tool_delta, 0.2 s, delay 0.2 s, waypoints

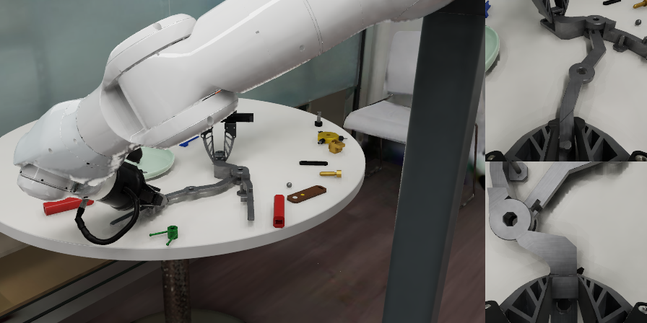R -48 435 1033, 0 96 -27, -100 0 0, 22. L -155 447 859, 48 58 65, 81 -1 -59, 12. Camera 465, 0 39 92, 100 0 0

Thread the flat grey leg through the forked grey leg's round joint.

R499500499500500500478 L503501504500500500488
